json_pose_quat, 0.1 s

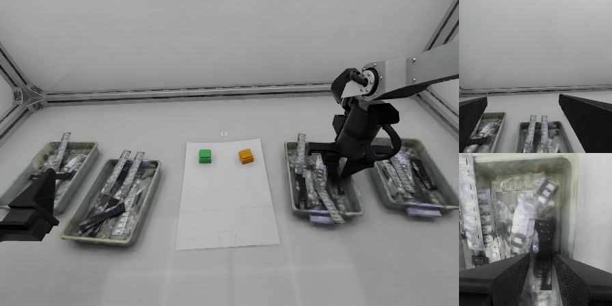R 352 -270 33, 1 0 -100, -12 -99 0, 30. L 240 284 206, 100 -5 0, -5 -100 1, 88. Camera 35 -21 456, 69 0 -73, -3 -100 -3
{"right": {"position": [0.352, -0.270, 0.033], "rotation": [0.001, -0.998, 0.058, -0.003], "gripper": 0.030}, "left": {"position": [0.240, 0.284, 0.206], "rotation": [0.022, 0.706, -0.016, 0.708], "gripper": 0.088}}

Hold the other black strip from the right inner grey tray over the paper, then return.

{"right": {"position": [0.352, -0.268, 0.034], "gripper": 0.036}, "left": {"rotation": [0.022, 0.705, -0.016, 0.709]}}
